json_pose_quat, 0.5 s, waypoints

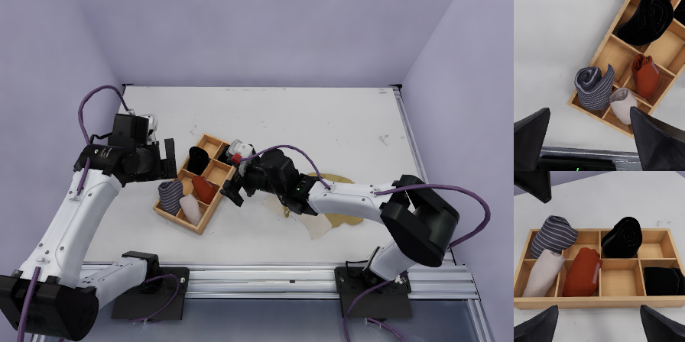R 252 88 146, 40 85 -34, 91 -42 -1, 86. L 249 281 184, 51 5 -86, 10 -99 0, 85. Camera -99 12 860, 46 0 -89, 0 -100 0
{"right": {"position": [0.252, 0.088, 0.146], "rotation": [0.311, -0.692, -0.438, -0.483], "gripper": 0.086}, "left": {"position": [0.249, 0.281, 0.184], "rotation": [0.014, -0.962, -0.050, -0.267], "gripper": 0.085}}

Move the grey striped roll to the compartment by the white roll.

{"right": {"position": [0.255, 0.091, 0.150], "rotation": [0.315, -0.685, -0.435, -0.493]}, "left": {"rotation": [0.014, -0.963, -0.050, -0.266], "gripper": 0.086}}
